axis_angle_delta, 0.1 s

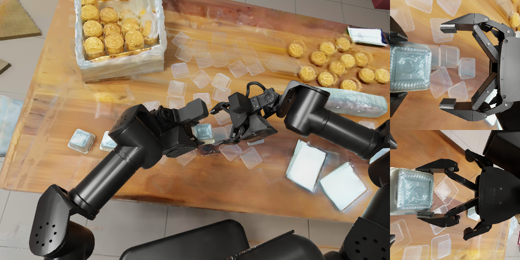R 448 -173 135, 13 70 -71, 98 -18 1, 97. L 457 -125 120, -12 -70 -71, -99 17 0, 63. Camera 204 145 990, 28 -28 -92, -39 -91 16

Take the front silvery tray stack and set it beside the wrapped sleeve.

right position: 0.1 0.7 -0.9; rotation: 0.02 1.00 -0.02 0.3; gripper: 9.8
left position: 0.0 0.0 0.0; rotation: -0.49 -0.61 -0.63 0.1; gripper: 2.2
